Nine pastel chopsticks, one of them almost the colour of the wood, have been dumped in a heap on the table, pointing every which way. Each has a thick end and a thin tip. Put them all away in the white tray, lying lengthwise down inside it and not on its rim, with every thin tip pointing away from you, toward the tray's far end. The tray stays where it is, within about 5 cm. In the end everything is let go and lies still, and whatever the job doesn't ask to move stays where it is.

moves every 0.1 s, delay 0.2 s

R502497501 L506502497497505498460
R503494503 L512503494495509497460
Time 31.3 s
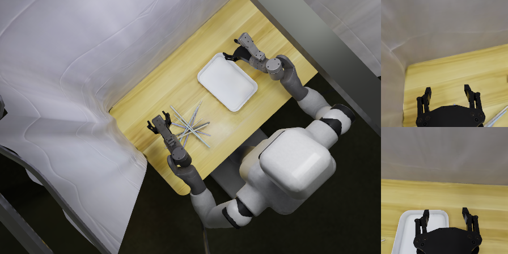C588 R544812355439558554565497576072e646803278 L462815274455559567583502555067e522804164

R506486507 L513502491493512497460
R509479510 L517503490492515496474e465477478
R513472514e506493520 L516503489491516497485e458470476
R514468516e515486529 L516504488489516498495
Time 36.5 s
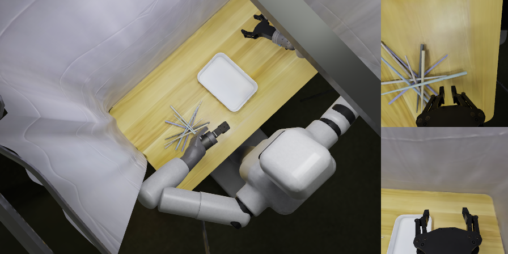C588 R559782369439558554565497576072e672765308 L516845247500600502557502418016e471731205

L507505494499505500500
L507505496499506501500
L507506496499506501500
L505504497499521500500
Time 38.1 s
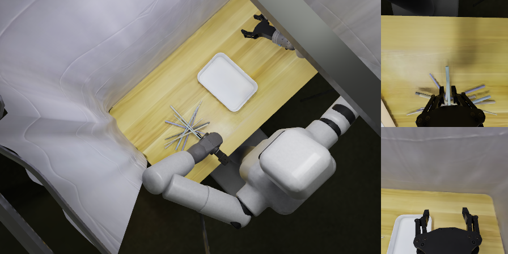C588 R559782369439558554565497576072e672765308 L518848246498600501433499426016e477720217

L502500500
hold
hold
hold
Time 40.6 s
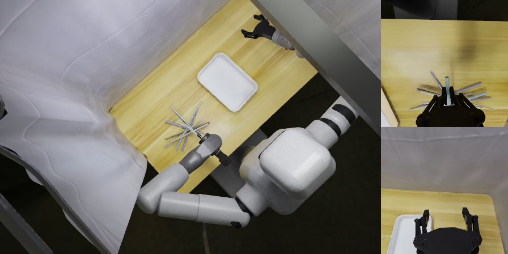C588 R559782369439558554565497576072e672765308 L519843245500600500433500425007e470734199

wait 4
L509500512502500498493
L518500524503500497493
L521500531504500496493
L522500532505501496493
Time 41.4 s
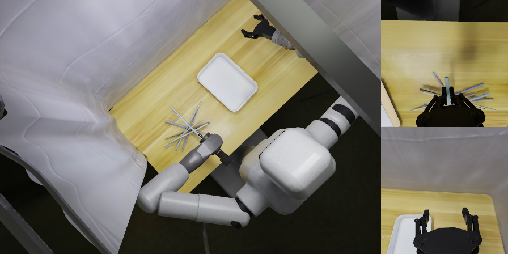C588 R559782369439558554565497576072e672765308 L524843250503600503433504426007e470736203

L521500530504500497493
L521500529504500497493
L521500531505500496493
L522501531504500496493
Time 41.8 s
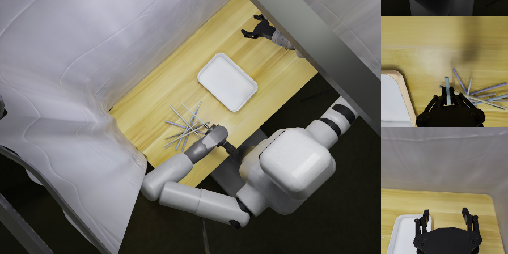C588 R559782369439558554565497576072e672765308 L531843261507599508433511427007e472739210

L514501520502500497493
L514500521503500497493e505511510
L518500526504500497493
L523500531504500496493
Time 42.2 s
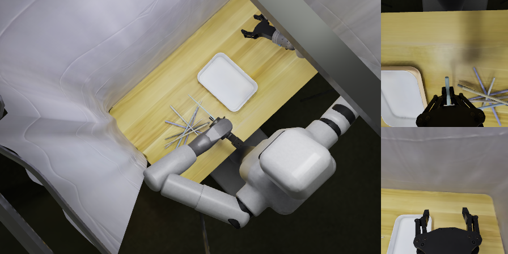C588 R559782369439558554565497576072e672765308 L539843272513598513433518428007e475743218

L514500520503500497493
L513500520503500498493
L518500525503500497493
L523500531504500496493
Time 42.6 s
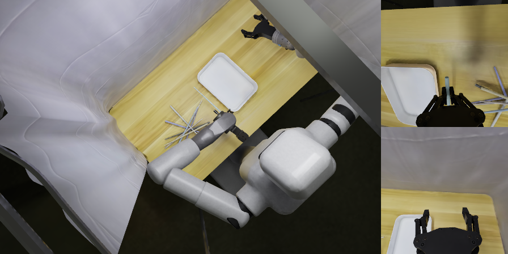C588 R559782369439558554565497576072e672765308 L546843281517597517434524429007e478746223

L513500520502499498493
L514500520501500499493
L518500526
L523500531501500499493
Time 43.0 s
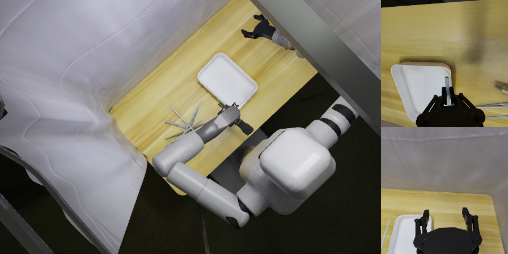C588 R559782369439558554565497576072e672765308 L552843289519596520435528429007e482749229

L513500519
L513500519e512510510
L517501525501500499493e517513515
L524500531
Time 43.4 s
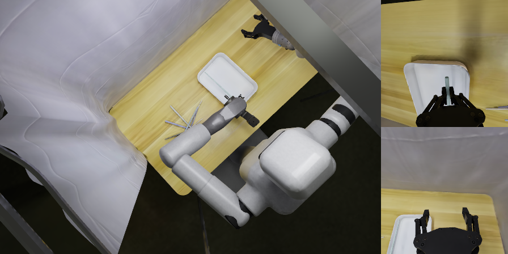C588 R559782369439558554565497576072e672765308 L559843299520596521435529430007e490752236

L514500520
L514503519
L517507525
L522508529501500499493e527519514
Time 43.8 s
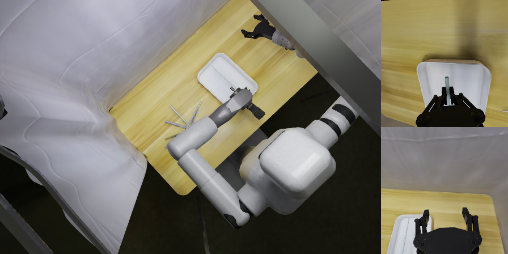C588 R559782369439558554565497576072e672765308 L565843307521595522435530430007e496755241

L513517519e519524505
L506526506
L503526502
L502521502
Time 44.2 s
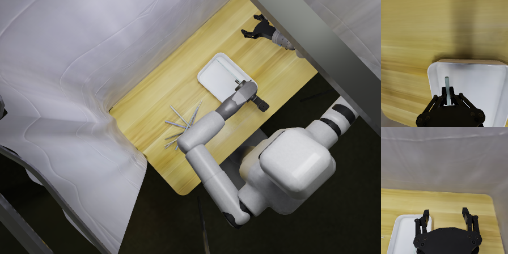C588 R559782369439558554565497576072e672765308 L571849315522595523435531431007e503761245

L501513502e506515496
L500511501e504516495
L502510499
L500510500
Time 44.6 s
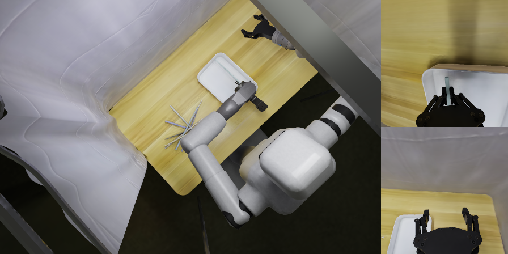C588 R559782369439558554565497576072e672765308 L572856315522595522435531431007e506766244

L499509501
L500508500
L500508500e504512495
L500508501e504514494
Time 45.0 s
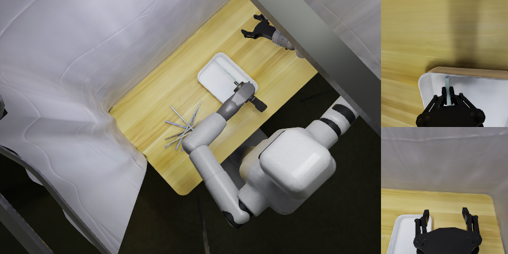C588 R559782369439558554565497576072e672765308 L571859315522595522435531430007e507770243

L501506499
L500502500500499500514
L499501501500500500509
L499500501500500500507
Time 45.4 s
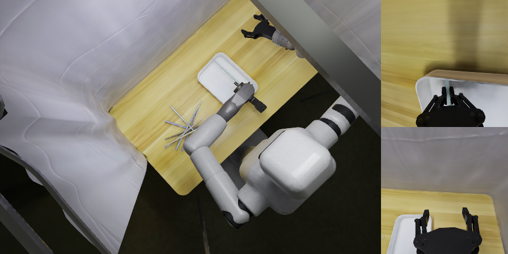C588 R559782369439558554565497576072e672765308 L572861315522595522435531431012e508773242

hold
hold
hold
hold
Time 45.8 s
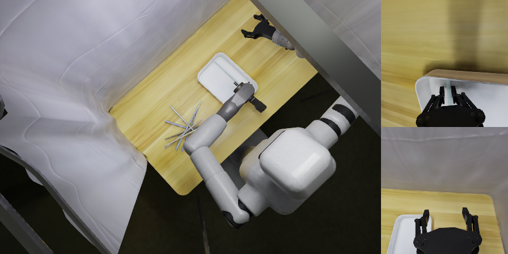C588 R559782369439558554565497576072e672765308 L571860315522595522435531430016e507771242

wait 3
L500484500
L500468500
L495455497500497500500
L488452491499494501500
L480469484499490502500
L475488480499487503500
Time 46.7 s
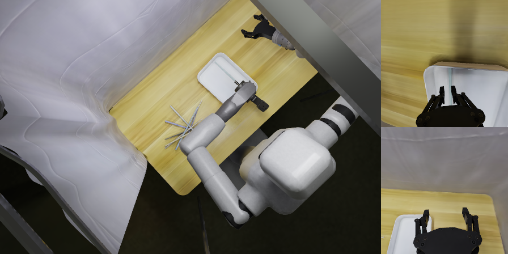C588 R559782369439558554565497576072e672765308 L568845313519596522440529425016e501768240

L480499480498489502500
L481500480497489502500
L476501477497487502500e484488491
L480501480497490502500e485485493
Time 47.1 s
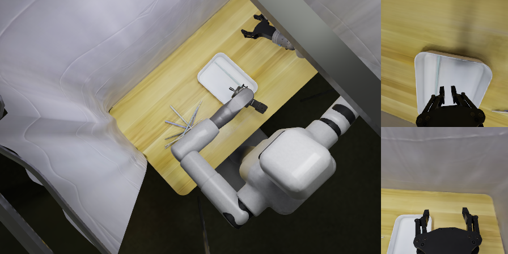C588 R559782369439558554565497576072e672765308 L560843306512597522452526416016e495765236

L476500482498490503500
L475500478497487502500
L479501480497489502500
L480501480497489501500e488487492
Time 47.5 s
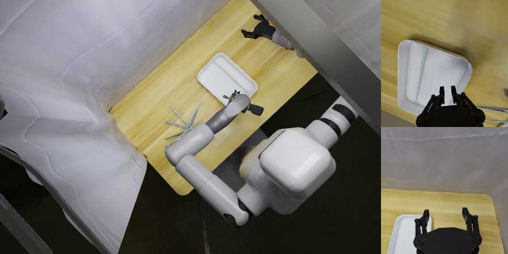C588 R559782369439558554565497576072e672765308 L550843298506598520468521407016e489762232

L476501476496487501500e486484490
L475500482497489503500
L479500482497489502500
L476501477496487501500
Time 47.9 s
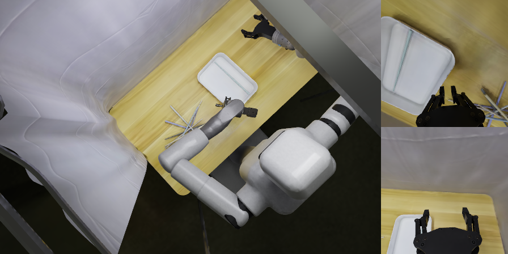C588 R559782369439558554565497576072e672765308 L540844289500599516486515402016e484759227

L479501480497489500500
L480500480497489500500e489489487
L477500477496487500500e488488486
L476500483497489502500
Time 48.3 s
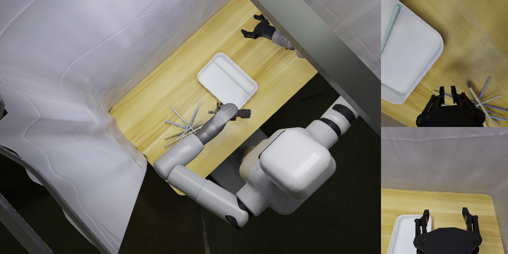C588 R559782369439558554565497576072e672765308 L532844281498599510504510401016e480757221

L478501482497489501500
L476501477496487500500
L479501480497488500500
L482501482497489499500
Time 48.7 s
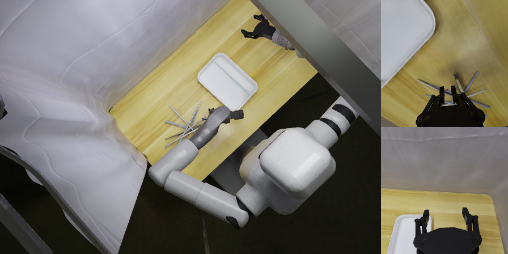C588 R559782369439558554565497576072e672765308 L522844274495600505520506402016e476755215

L483501482497490499500e492493484
L482500483497490499500e493491485
L485499488498493500500
L489504492499495500500
